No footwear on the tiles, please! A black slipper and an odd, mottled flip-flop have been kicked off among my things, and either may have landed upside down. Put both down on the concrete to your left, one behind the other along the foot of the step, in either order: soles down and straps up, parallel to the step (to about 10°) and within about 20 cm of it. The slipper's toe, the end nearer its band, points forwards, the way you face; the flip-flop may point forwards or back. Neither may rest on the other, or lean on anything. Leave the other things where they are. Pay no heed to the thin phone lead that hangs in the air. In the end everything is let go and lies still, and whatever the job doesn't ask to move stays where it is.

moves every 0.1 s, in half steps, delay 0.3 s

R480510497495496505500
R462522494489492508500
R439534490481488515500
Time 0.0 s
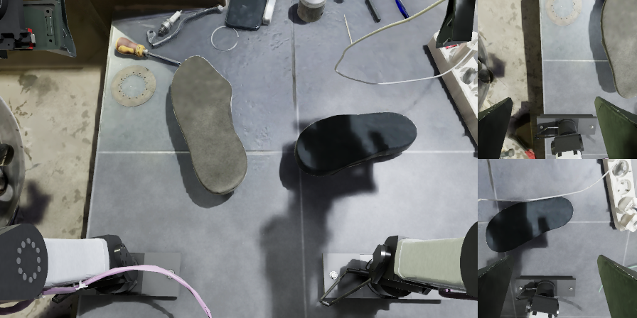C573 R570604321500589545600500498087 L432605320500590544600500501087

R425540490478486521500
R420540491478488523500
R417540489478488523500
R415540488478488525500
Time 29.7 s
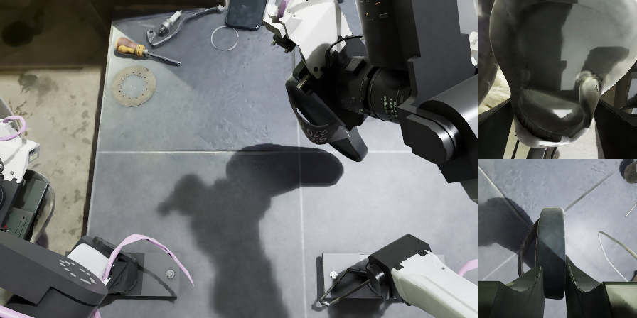C573 R524618311458573554563481575015 L394663268485599501596515477081

R458506485464504535490 L513570482490506496490
R458506487462504536490 L503576484492506501490
R461506488467502531490 L509564483492504499490
R459510487464504533490 L516568476491502494490
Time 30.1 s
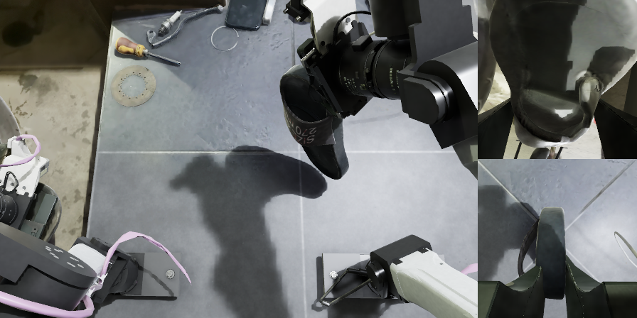C573 R522619312453575547572501570015 L392675266482598502595518476081

R458512487460504536490 L505574481494500499490
R459508487466502533490 L509562479492500497490
R457512489462504534490 L523568473491496492490
R455512489460504536490 L518576477495490493490
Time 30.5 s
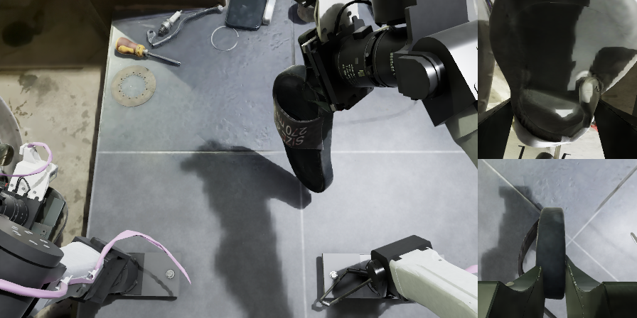C573 R521621313449576540576517563015 L389685266481598502595519474081

R459512489464502533490 L518562477495490493490
R457514493462504534490 L535564471496482485490
R453518492457506538490 L532570477499476484490
R450530496449506540490 L538580480500466476490
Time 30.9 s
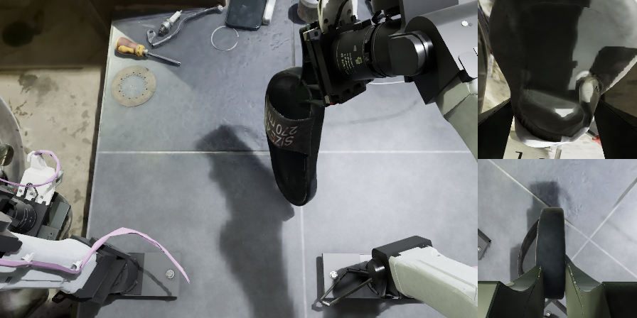C573 R519625313445577532578533554015 L388696265482598501595518476081

R450536494445508542490 L543576485501462470490
R449540492442508543490 L521556497505468481490
R449542490440508543490 L507544505506476491490
R447550489438508545490 L508526503505486497490
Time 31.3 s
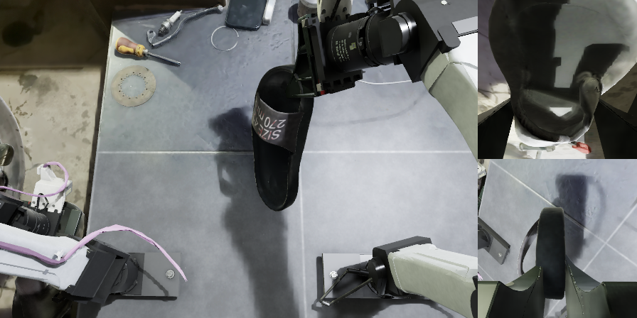C573 R515628317439575525577548542015 L393709261495600496599505487081

R449552492436508544490 L512514502502492498490
R449554492436508546490 L516506499502494498490
R450554494436508546490 L516504499502494498490
R453556492433508548490 L516504499503494496490
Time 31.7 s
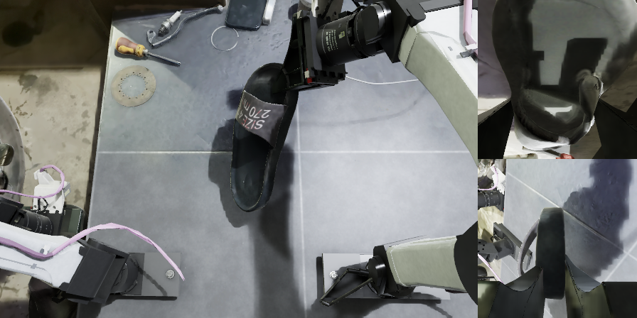C573 R511636322431571516572565525015 L393715261500600497600500496081

R453558492433508550490 L516504499503494496490
R457560489435506548490 L516504499
R462556484438504547490 L517502497
R470540475445502542490 L517502497
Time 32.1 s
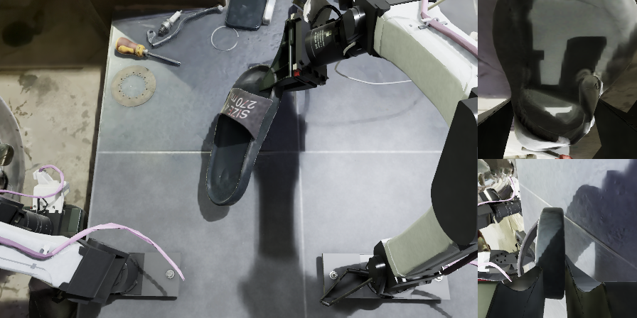C573 R506648328423563508564577505015 L393716262499600498600501498081

R477530468456500535490 L511500496
R482522463465498531490
R484520461469496527490
R488520460472494524490
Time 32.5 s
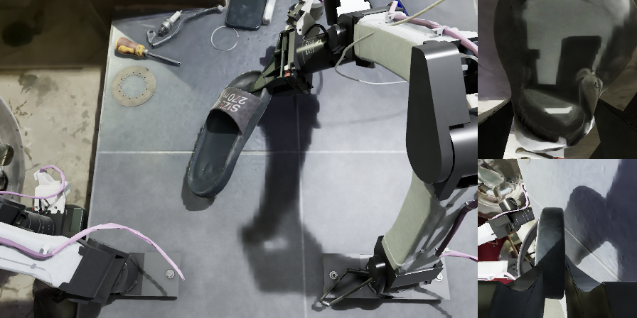C573 R502660332416555502554583487015 L395716262501600499600499500081

R488516460472494524490
R490506460476494522490
R490504460476494522490
R490504460478494523490
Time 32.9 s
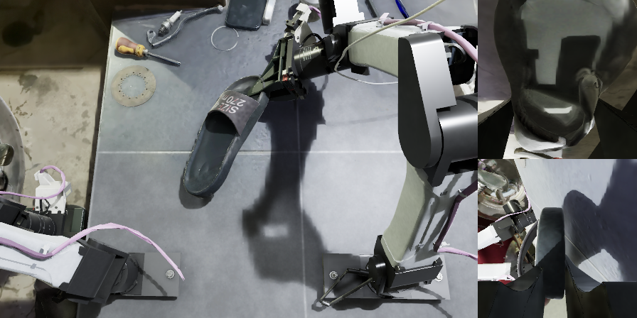C573 R501664332415552501551584482015 L396716261501600499600499500081

R490508460478494523490
R491512458476494520490
R491508458476494520490
R491506458477494519490
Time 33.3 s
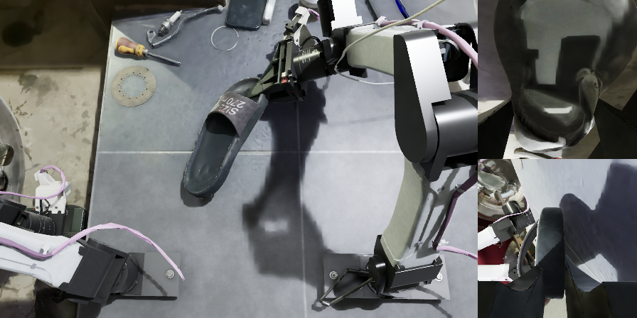C573 R501667333414551501551584482015 L396716261501600499600499500081

R493506458477494519490
R493504458479494519490
R493504458479494517490
R493504458479494517490
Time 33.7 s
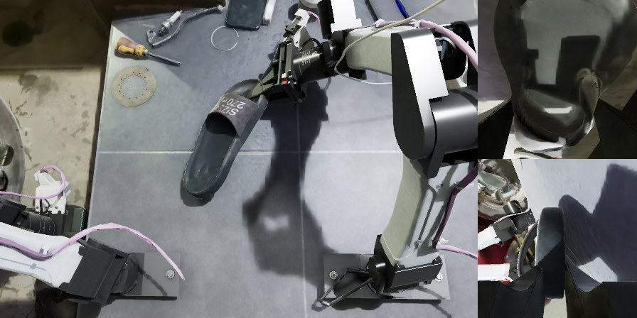C573 R501667333413550501549585482015 L396716261501600499600499500081

R493504458479494517490
R492500464481494515490
R492494474488494514490
R492490485492496511490
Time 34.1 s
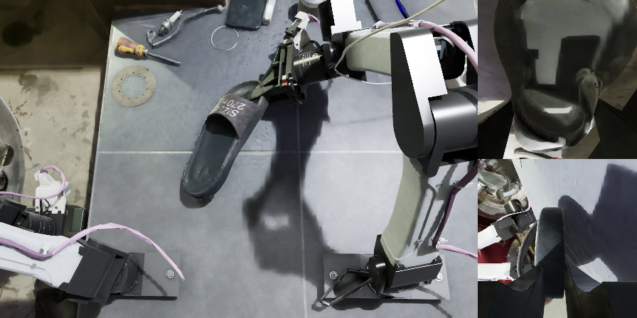C573 R501668331413549499548585479015 L396716261501600499600499500081

R494488489495496507490
R495488495499498506490
R498490500
R498492502
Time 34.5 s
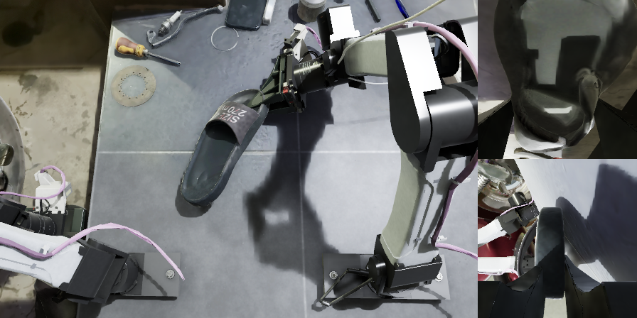C573 R500669328411545495545586474015 L396716261501600499600499500081

R500494502
R500496502
R500496502
R500496502
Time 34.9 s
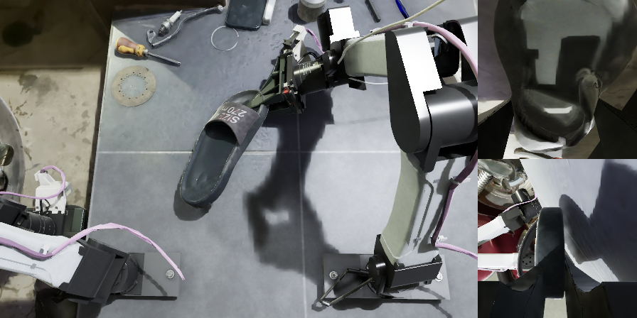C573 R500669328410543494543586474015 L396716261501600499600499500081

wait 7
R502502500500500500514 L498500502500502500514
R502506500 L498500502500502500507
R504510499502500500514 L497494508500500502505
R504516499 L497486516
R517518493501500496508 L495478519
